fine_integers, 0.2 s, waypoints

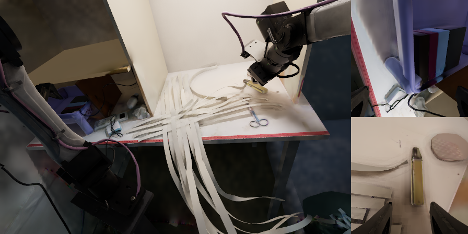R 487 59 82, 53 35 -77, 75 -61 25, 40. L 127 653 141, 52 17 -84, 81 21 54, 90. Camera -88 1 422, 61 47 -63, 44 -87 -23
48704,5887,8174,-25660,-13517,-10396,3998,12720,65322,14098,16611,21749,6643,8960

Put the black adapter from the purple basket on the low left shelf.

49625,6239,7312,-25472,-13799,-10133,3978,12923,65401,13290,16081,22081,6403,8960
